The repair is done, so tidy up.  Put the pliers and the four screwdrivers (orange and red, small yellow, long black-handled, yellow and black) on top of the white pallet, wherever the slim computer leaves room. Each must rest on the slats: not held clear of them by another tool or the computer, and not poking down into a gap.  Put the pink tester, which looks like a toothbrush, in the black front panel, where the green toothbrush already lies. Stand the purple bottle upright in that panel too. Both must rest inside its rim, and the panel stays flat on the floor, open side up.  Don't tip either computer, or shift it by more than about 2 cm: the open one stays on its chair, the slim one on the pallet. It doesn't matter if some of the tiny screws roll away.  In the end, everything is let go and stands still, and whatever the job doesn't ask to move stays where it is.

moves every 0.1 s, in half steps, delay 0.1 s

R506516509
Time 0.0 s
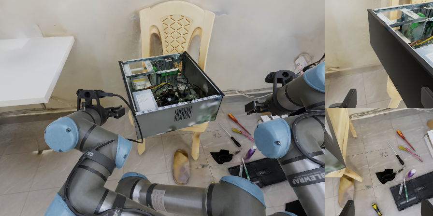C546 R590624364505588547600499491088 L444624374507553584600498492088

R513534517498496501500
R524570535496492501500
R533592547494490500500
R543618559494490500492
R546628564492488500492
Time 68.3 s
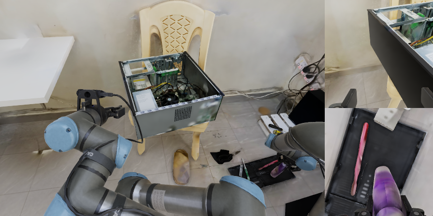C546 R683759371500600500559500419038 L444624374507553584600498492087

R498520501
R498512501
R501504502
hold
hold
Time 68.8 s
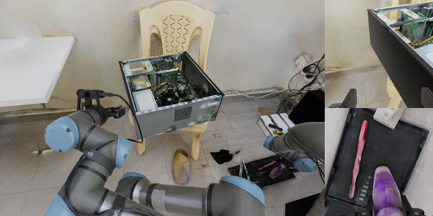C546 R683762371500600500559500419038 L444624374507553584600498492087

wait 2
R498498501500500500528
R498498501500500500528
R498498501500500500528
R500498500500500500521
R500498500500500500509
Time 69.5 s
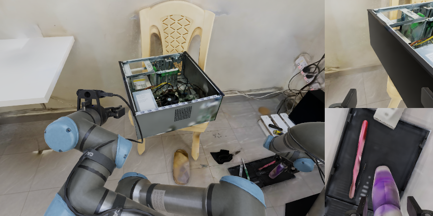C546 R682763371500600500559500419061 L444624374507553584600498492087

hold
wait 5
R500480500
R500460500
R496418501
R494394502
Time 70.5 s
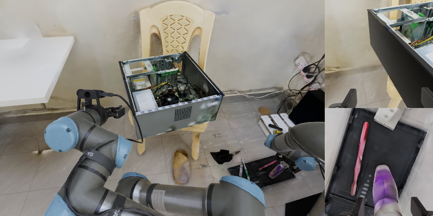C546 R682758371500600500559500419066 L444624374507553584600498492087

R465390509501508496500
R440410514500514494500
R393454527499524488500
R371484537500526485500
R353524548502528485500
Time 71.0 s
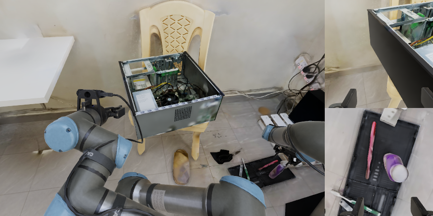C546 R669739375505600499550497414066 L444624374507553584600498492087

R359538555503524489500
R362554558504524491505
R365562559504522491505
R367568559506522492506
R367572561506520492500
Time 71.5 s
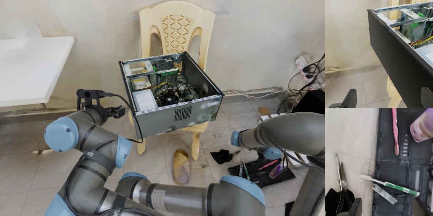C546 R638748387514599501532496406071 L444624374507553584600498492087

R373578557506520492500
R375584559506518492500
R399594548505516495500
R422598542505512496500
R463584523501508498500
